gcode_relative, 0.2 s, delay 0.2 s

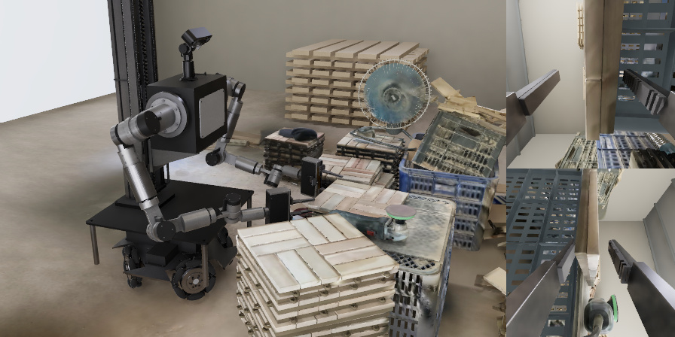R 544 35 394, 77 64 -1, 1 0 100, 36. L 606 270 394, 94 -35 0, 0 0 -100, 69. Base. Camera 901 -1626 1153, -31 89 -34, 94 33 0

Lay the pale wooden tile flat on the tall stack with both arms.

T1 G91 G1 X-0.2 Y0.0 Z-0.8 A-0.1 B0.0 C0.1 S0.0
T2 G91 G1 X0.2 Y0.7 Z-2.9 A0.1 B0.5 C0.2 S0.0
